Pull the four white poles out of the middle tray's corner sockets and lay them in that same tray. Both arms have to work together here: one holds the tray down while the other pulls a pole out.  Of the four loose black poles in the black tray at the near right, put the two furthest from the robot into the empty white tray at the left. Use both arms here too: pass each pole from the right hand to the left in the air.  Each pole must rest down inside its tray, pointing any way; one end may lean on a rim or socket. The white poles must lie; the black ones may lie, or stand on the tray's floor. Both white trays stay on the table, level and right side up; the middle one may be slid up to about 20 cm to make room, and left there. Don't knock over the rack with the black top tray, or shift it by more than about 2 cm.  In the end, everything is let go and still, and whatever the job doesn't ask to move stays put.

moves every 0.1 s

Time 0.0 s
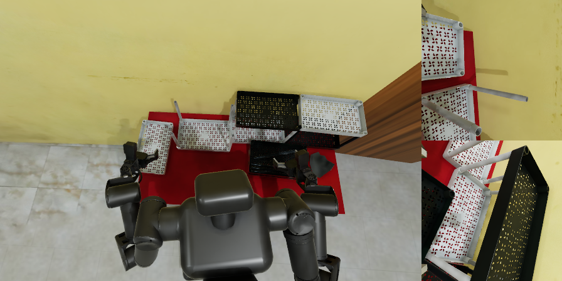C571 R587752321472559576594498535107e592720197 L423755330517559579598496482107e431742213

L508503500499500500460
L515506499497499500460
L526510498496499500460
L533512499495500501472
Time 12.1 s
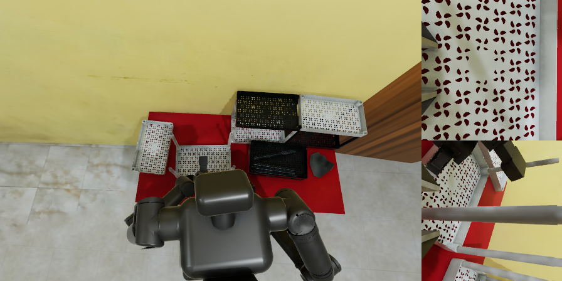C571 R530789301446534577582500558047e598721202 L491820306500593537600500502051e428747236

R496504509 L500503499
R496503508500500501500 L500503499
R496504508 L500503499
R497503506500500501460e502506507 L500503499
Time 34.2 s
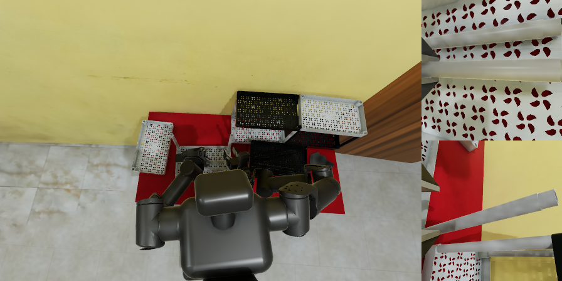C571 R526785335466543583594520528046e618724281 L496814321535594502500498600017e440751248

R503498503504498496500 L502504501e490497511
R503497503504498496500 L502504502e487496513
R503497503505499496500 L499504503
R503497503505499496500 L501504501
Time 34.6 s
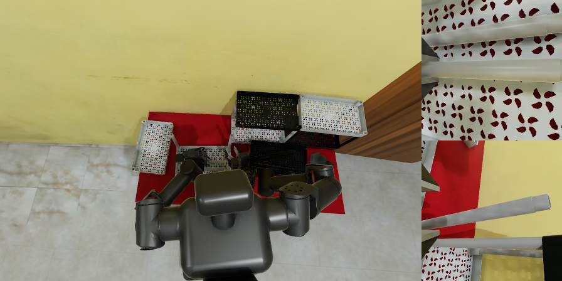C571 R527784336467540585594513531046e619723281 L497815322535594502499499600017e437750251

R502498503504498496500 L501504500
R503497503504498496500 L502504501e495498508
R503497503505499496500 L502504501500500500514e494497509
R503498503505499496500 L499504502500500501512
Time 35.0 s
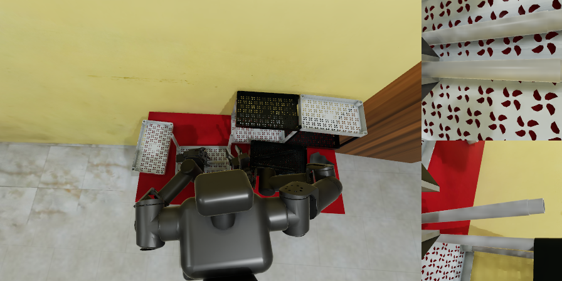C571 R529783337467536587594505533046e619722281 L497817322535594502499499600022e436749252

R502498503504499496500 L501504501500500500509
R502497503504499496500 L501505501
R501498502503499498500 L502502501
Le498499504
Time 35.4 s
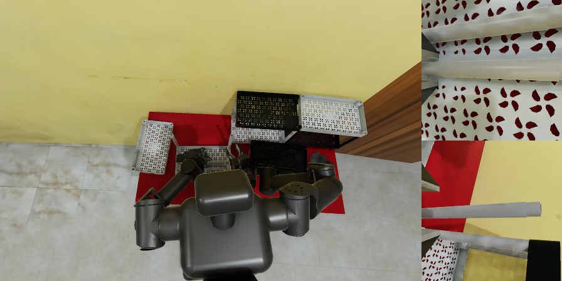C571 R530782337468534588594500534046e620722282 L497819322535594502499499600027e436749253

Le497499504
hold
hold
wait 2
R498501505
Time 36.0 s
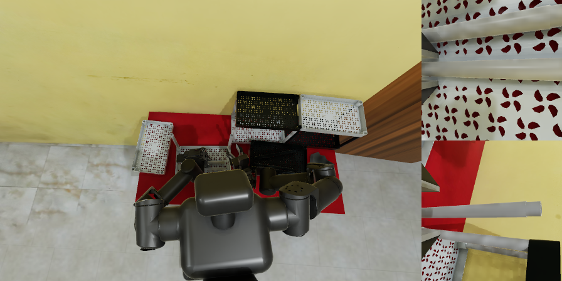C571 R530782338468534588594500535046e619722282 L498819322535594501499499600027e435749254

R497503509500500499500
R496504513
R495503514
R495504515501500499500
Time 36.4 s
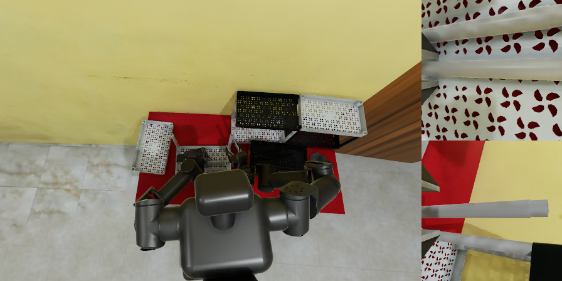C571 R528784342468534588594499535046e618723284 L498819322535594502499499600027e435749254

R496503511
R497502510
R497503511500500499500
R498502508500500499460
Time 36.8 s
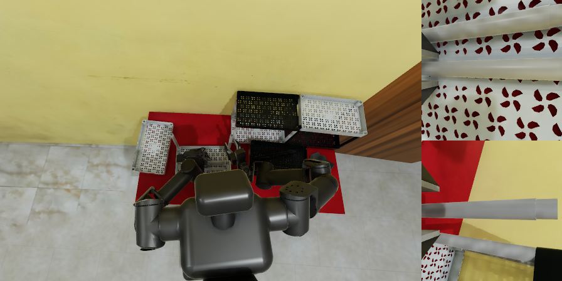C571 R528785346468534589594498535040e616724285 L498819322535594502499499600027e435749254

R499500504500500500460
R499500501500500500467
R499500501500500500484
R499500501500500500484
R499500501500500500484
R499495501
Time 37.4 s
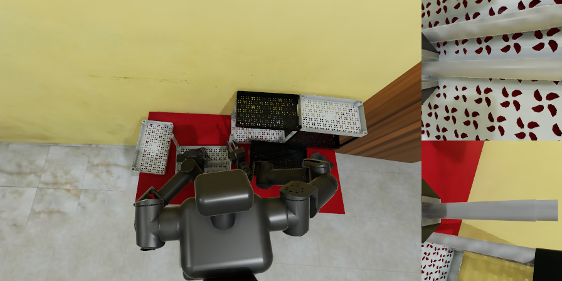C571 R527786346468534588594497535017e616724285 L498819322535594502499499600027e435749254

R499489501
R500484501
R499481502
R498484503e504498496 L499502498
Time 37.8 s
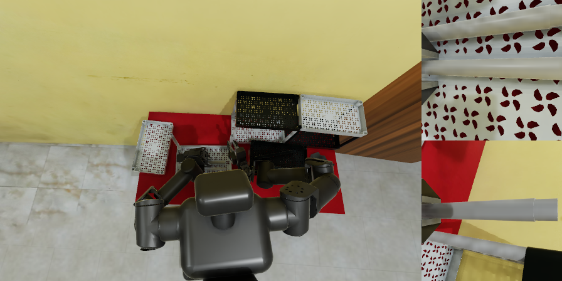C571 R528783345469536588594496535017e618722285 L498817323536593502499498600028e435749254

R497481503e504498496 L498504498
R497477503 L497505497
R496478504502501503490 L496505497
R494476505502500503490 L495506496
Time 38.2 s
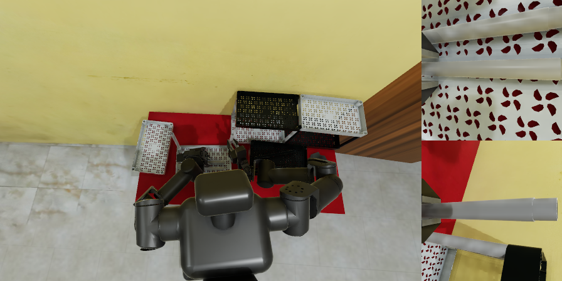C571 R527777346468535588594497535017e619720285 L498818323535593502499498600028e435749254

R498482502 L499503497
R501488501
R501492502
R501495501
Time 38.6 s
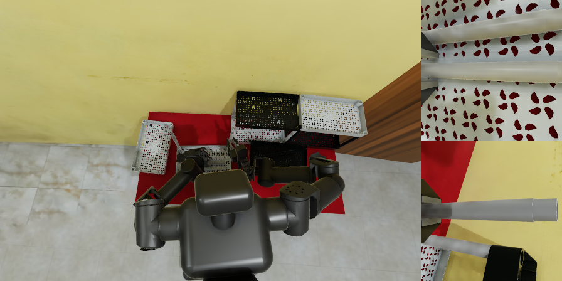C571 R527773346467534588593498535017e621719285 L497819323535594502499498600028e435749254

R501496501
R501498501
hold
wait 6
R495503498 L500494500501501500500
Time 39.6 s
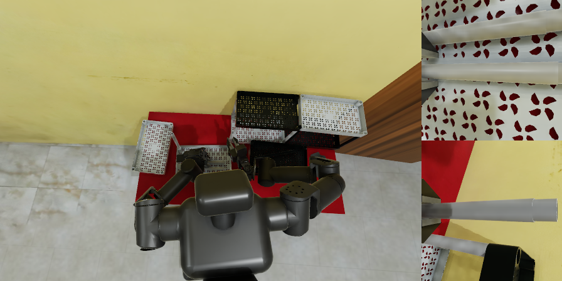C571 R527772346468534588594498535017e620719285 L498818322535594502499499600028e435749253

R491506495 L500488500503503500500
R489507494 L499487501503503499500
R489509493 L497488501507506498500
R488510492 L496487502511508498500
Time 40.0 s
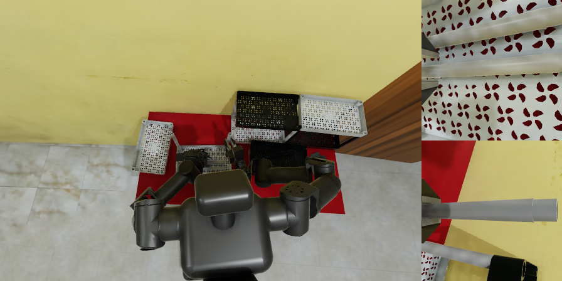C571 R523774345468534589594498534017e618721286 L497814322537593506506491599028e431748252

R489509492499500501490 L495489501509507498500
R490509493496501503490 L494490502510508498500
R489509493493502506490 L490489503513510498500
R491506495495501505490 L491493501509507499500
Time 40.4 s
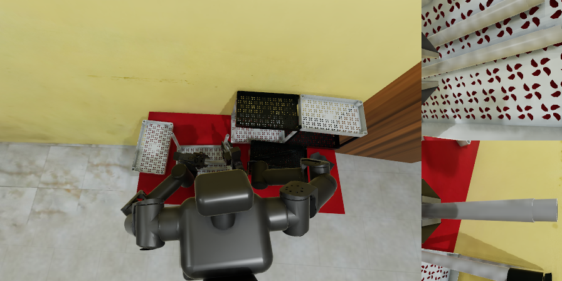C571 R519777343468538587594504533017e615725286 L495810322541590515518476595028e423745248

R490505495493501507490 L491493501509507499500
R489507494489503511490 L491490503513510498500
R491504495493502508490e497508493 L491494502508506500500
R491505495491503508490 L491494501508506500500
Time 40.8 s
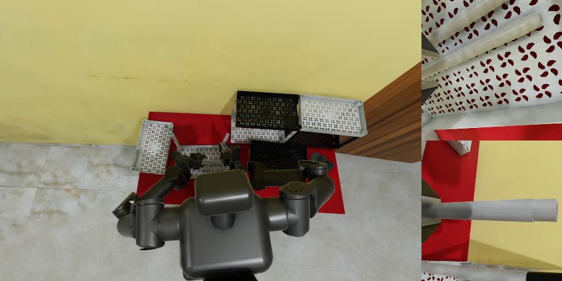C571 R516779341467543584594517529017e613727284 L492808323544587521527465590028e416742245

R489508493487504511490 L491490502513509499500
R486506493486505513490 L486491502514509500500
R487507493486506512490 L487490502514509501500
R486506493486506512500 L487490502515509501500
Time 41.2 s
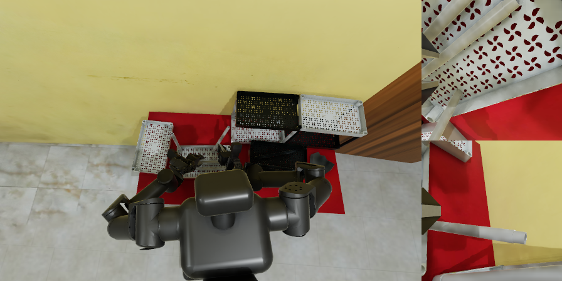C571 R513783339465554577592536516000e611730283 L488805323548582532538448577028e408736243

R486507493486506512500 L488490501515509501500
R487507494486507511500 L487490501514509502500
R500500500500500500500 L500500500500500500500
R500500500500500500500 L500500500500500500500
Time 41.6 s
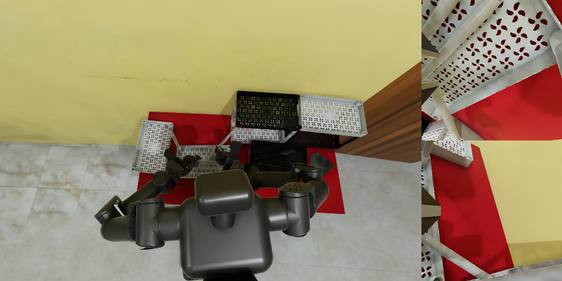C571 R510785338464560571588547505000e609732282 L485803323550578538544439566028e403731241

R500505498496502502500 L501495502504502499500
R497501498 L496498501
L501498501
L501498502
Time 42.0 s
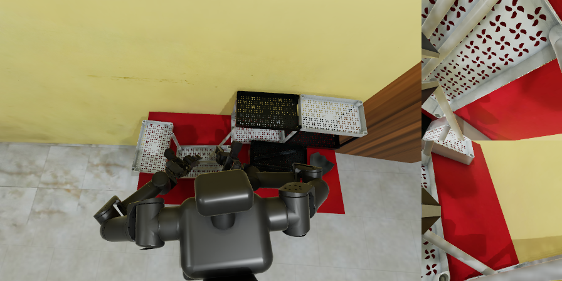C571 R510786337464562570587548502000e609732282 L484802323550577539545438564028e403731241

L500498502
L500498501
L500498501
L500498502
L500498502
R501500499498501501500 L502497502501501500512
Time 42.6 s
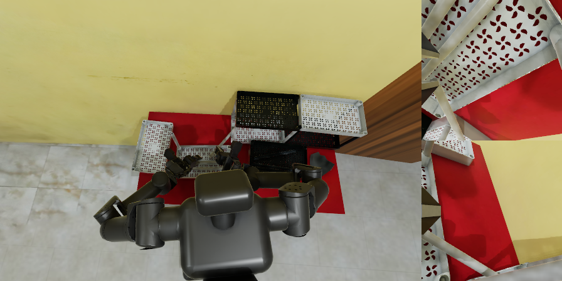C571 R509786337464562570587549502000e609732281 L484802323550577539545438564029e403731241

R502500499495502503500 L504496502501501501512
R505500498491505506500 L508495503503504503508
R509500498489507507500 L512494503505507505500
R510501496487508508500 L514494503506511507500
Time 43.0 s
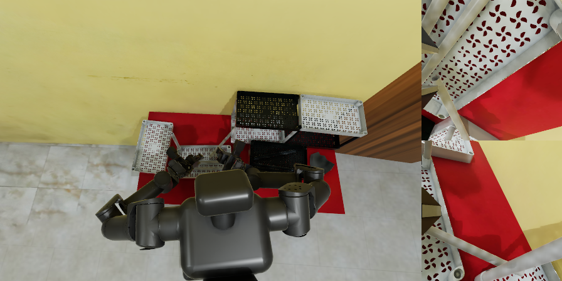C571 R511787336463568563582556488000e610731280 L487801324548579539554438557039e404732243

R511500497486509509500 L515493503507514509500
R511500497486509509500 L514493504508515510500
R510500497486509508500 L514493504508515510500
R510500496486510507500 L514494505507515510500
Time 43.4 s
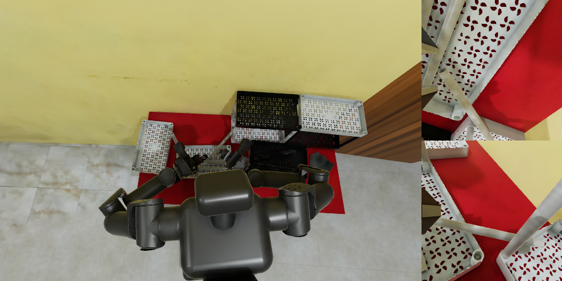C571 R515788334462576553572560465000e613730278 L493800324544582537573443537039e405733249

R510499497486511507500e505500490 L513495506507515510500
R511500496485511506500e504501489 L512497509507515510500
R511501496485511506500 L511499511506515509500
R511500497486511506500 L509500513506515509500
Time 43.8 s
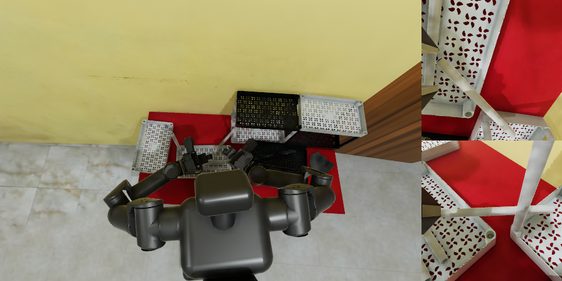C571 R519788332462583541558556441000e615730275 L497800327540585535587453515039e408734257

R511500497486511505500 L508500513507516510500e511503521
R511500497486511504500 L509500513507516510500e512502521
R510500497486512504500 L509500514506515509500
R509500496486512504500 L508500514505516510500
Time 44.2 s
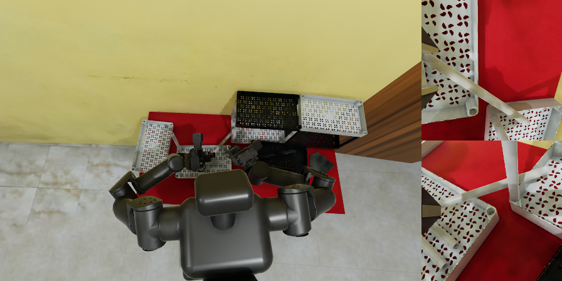C571 R524789330463588529543544421000e615730274 L500801331536587533593466490039e413734266

R508499496486511503500 L508500513505515509500
R505499498492507502500 L505499510504509505500
R503498499493507502500e496505495 L505500507503509505500
R505500496490508502500 L506501507503511506500
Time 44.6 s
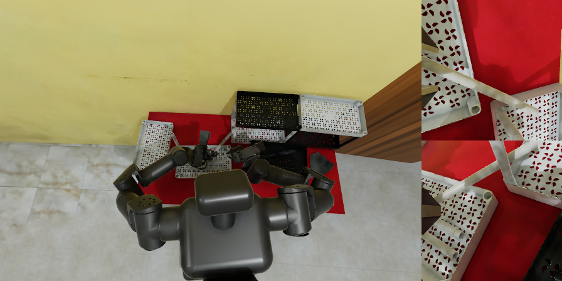C571 R526789328463591520532533411000e614732272 L503802334532589531593476473039e416733274

R505499498491508502500 L507499509503510505500
R506500498492507501500 L505499509503509505500
R504500497492507500500 L505499508503509505500
R504500498493506500500 L505499507503509505500
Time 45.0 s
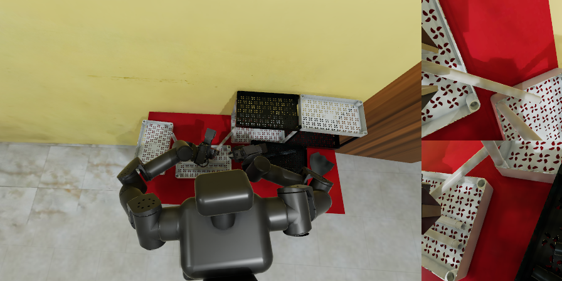C571 R528790327464593513522522405000e612733272 L505802337529591531590484460039e420732280

R503500499494505501500 L505500506502508504500
R503499500496504501500 L503499504501505502500
R502500499496503500500 L502499504501504502500
R502500498495504500500 L503500504502505503500e507500505
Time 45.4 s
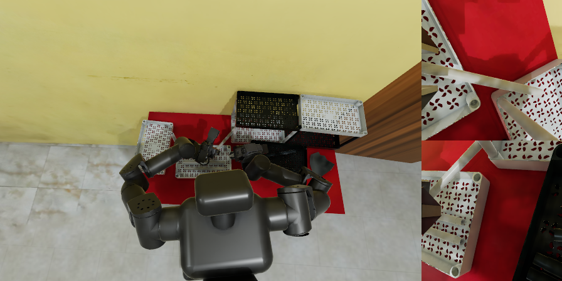C571 R529790326465593509516515402000e611734272 L506802338528591530587489453039e422730284

R503499499495505500500 L504500505502506503500e508500506
R503499499495504500500 L504499505501506502500
R503500500495504500500 L503499506501506503500
R503500500496504500500 L503499505501505503500
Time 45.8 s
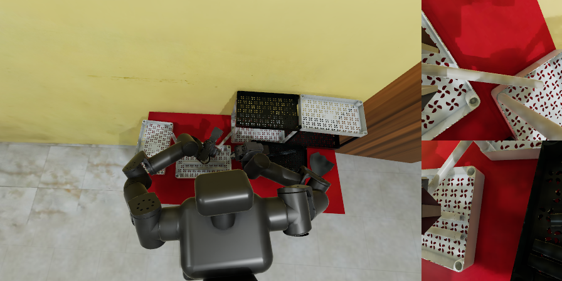C571 R531790326465594505510509401000e610735273 L507803339526592529584493446039e425730286

R502499500496504500500 L504499504502505502500
R502499499495504500500 L503500504502506503500
R502499500496504500500 L503500504501507503500
R503499500496504500500 L504499505501506503500
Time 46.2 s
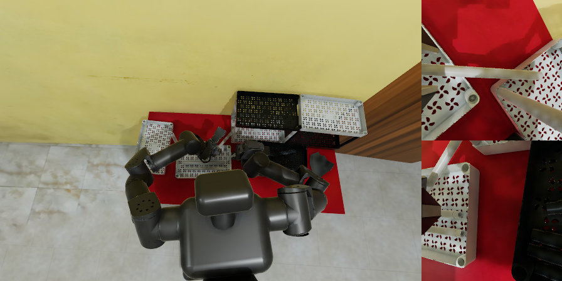C571 R532790325466594501503502400000e609735274 L508803341525593528579498438039e427728290

R501499499497502500500e502496508 L502499504501504502500
R501499501498501500500e503495509 L502499503501503501500
R502499501 L500499503501502501500
L501499502
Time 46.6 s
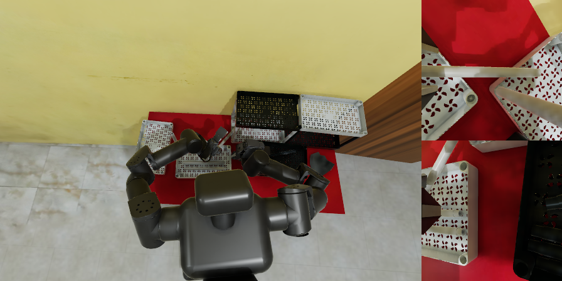C571 R532790325466594499502500400000e609735276 L509803342524593529577500436039e428728291

hold
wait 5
L501502499
L501505499
L501510499500501500500
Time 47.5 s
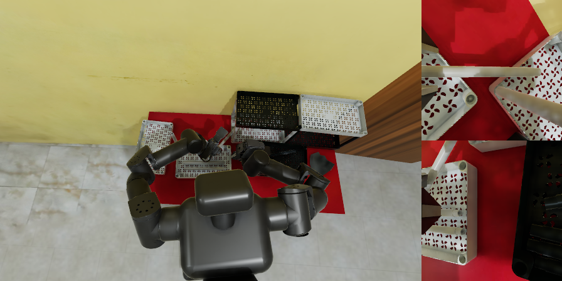C571 R532790325466594499502499400000e609734276 L509804342524593529576500435039e429728292

L501513498
L501513498
L501513499
L500510499
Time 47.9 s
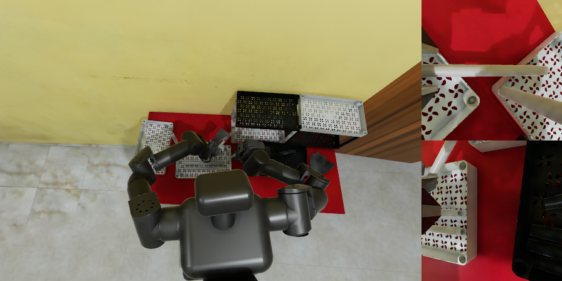C571 R532790325466594499502499400000e609734276 L509809342524593529575500434039e430729291

L500507499
L501503499499500500461
L501501499500500500461
L500500500500500500474
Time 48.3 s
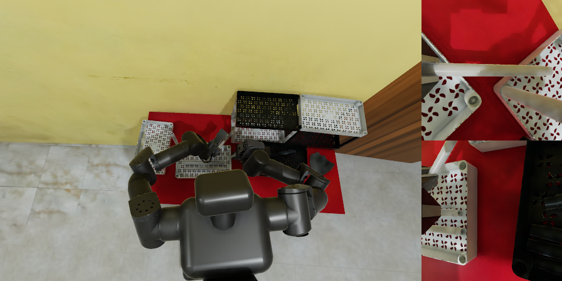C571 R532790325466594499502499400000e609734276 L509810342524593528575500434016e430729291

L500500500500500500484
L500500500500500500484
L500500500500500500484
L499497499
L499494499
L496489497
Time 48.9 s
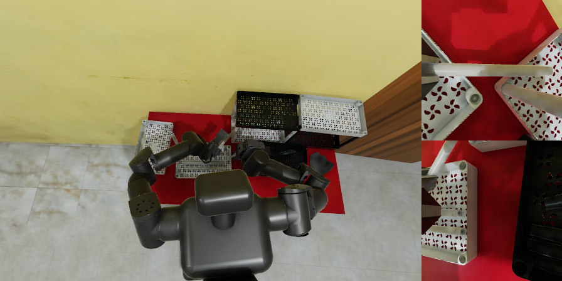C571 R532790325466594499502499400000e609734276 L509809341524593528575500434016e430729291

L494485495
L492487493
L493492493
L493496493
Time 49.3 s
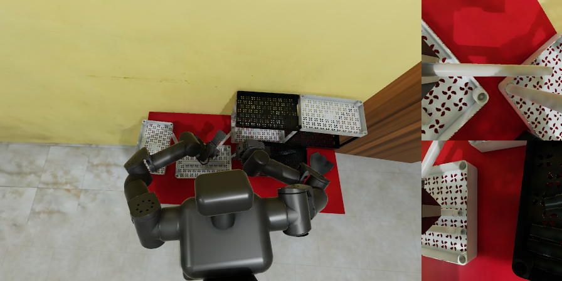C571 R532790325466594499502499400000e609734276 L506805338524593528575500434016e426728289

L495496494
L496496495
L497497496e497504494
L496498497e497504494
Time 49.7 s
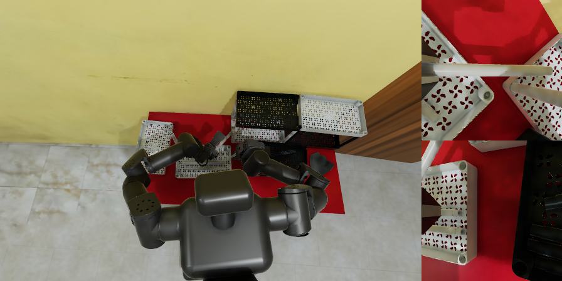C571 R532790325466594499502499400000e609734276 L505804336524593528575500434016e424728288

L496498497
L496498497
L497498497
L499499498
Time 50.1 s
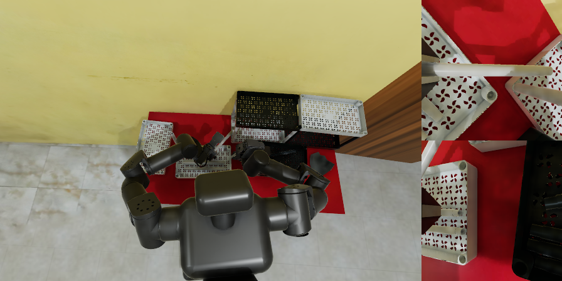C571 R532790325466594499502499400000e609734276 L504803335524593528575500434016e422729286

hold
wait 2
L497499497
L495499495
L492500492
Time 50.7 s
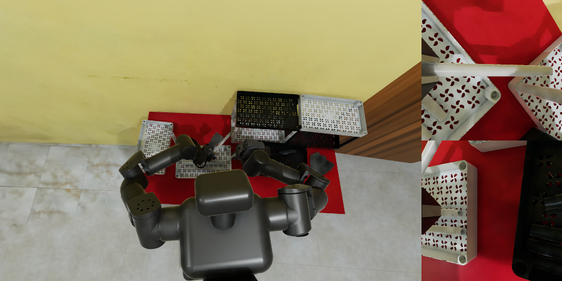C571 R532790325466594499502499400000e609734276 L502803333524593528575500434016e421729285

L491500490
L490500489
L493500493
Re503496505 L493500493
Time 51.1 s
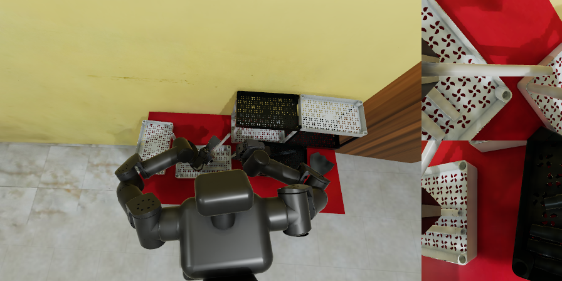C571 R532790325466594499502499400000e609734276 L499803330524593528575500434016e417728283

Re503496505 L492500491
L490500489
L492500491
L491501493500503500490
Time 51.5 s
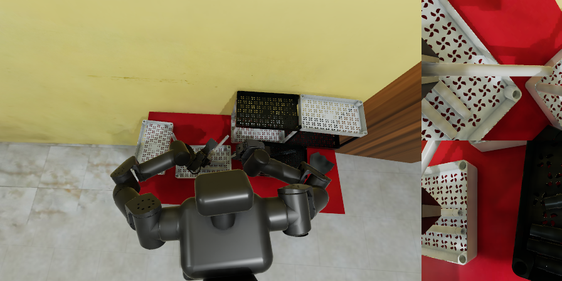C571 R532790325466594499502499400000e610733277 L496803326525593528575500434016e413727279

L489501494501506501490
L489500495501506501490
L490500498502511501490
L487501502503516502490
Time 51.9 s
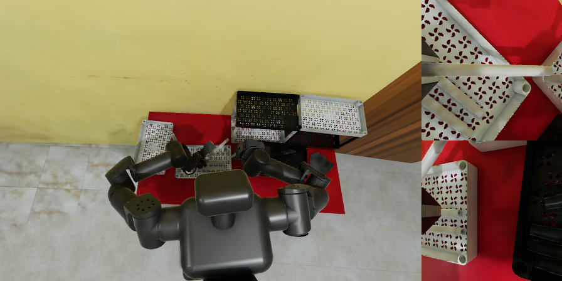C571 R532790325466594499502499400000e610733277 L492803324527592527567502426016e410725279

L485501504503518503490
L485501505503518503490
L485501505503519503490
L485501505504519502490
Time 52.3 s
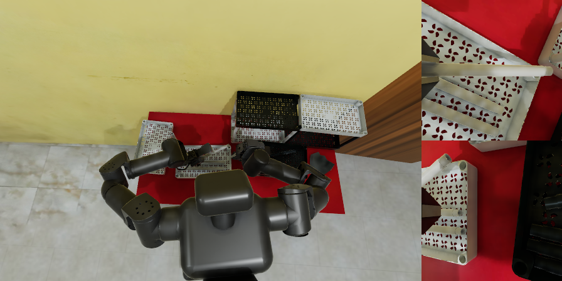C571 R532790325466594499502499400000e610733277 L486804327531592522541508409016e405716282

R496502501 L485501504504519502490e488485499
R493503501 L485501503504519502490e489486498
R489504502 L487501503504518501490
R487505503500501500500 L485502504504518502490
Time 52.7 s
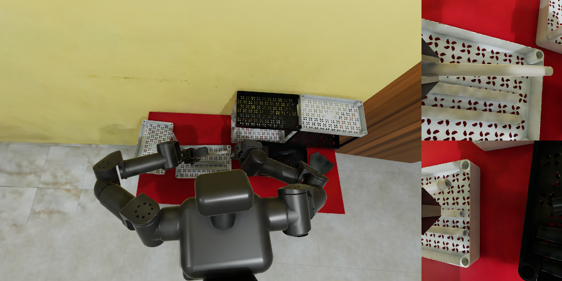C571 R529791326466594499501499400000e607735278 L481804328536592519514514402016e400710282

R486506504 L486507505503514502490
R486506503 L488511505503511501490
R491503502 L492508503501506501490
R493502502 L495510502
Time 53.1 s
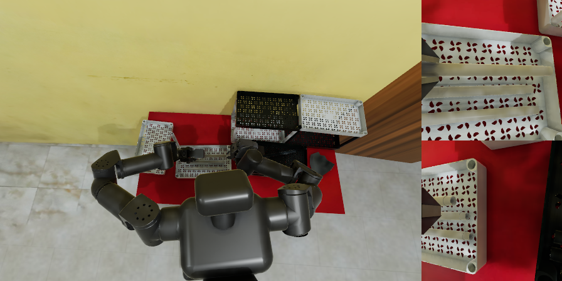C571 R525793327466594499501499400000e603736280 L477807330537592517501517402016e399708282

R493503502 L499512504
R491504502 L499515503
R493503501 L499511502500501500490
R492503502 L500511501
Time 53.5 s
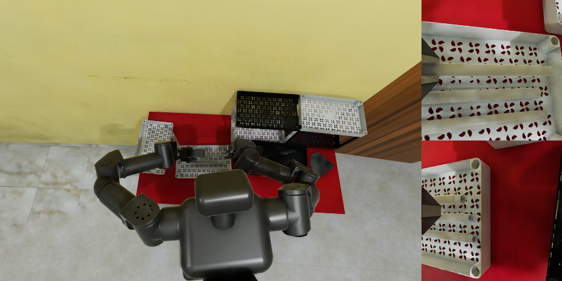C571 R522794327466594499501499400000e601737281 L477812332537592517501518402016e401710283

R490504503 L500514501
R491504502 L500513501
R490504502 L499510501500500500514
R487505503 L500508500500500500512e502507496
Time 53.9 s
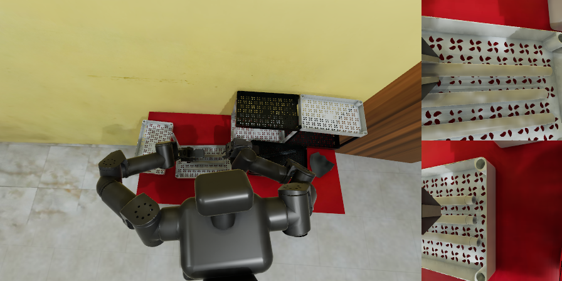C571 R519796328466594499501499400000e597739282 L477816332537592516500518402021e403712283

R490503502 L500505499500500500510e501506496
R491503502 L501502499
R489505503
R491504502
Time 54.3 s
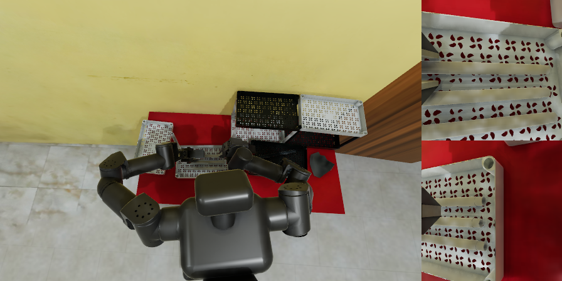C571 R515797329466594499501499400000e593740284 L477817332537592516500517402027e403713283

R491503502 L500499501
R488504503 L500497500
R490503502 L500497500
R493503502 L499492500500500500518
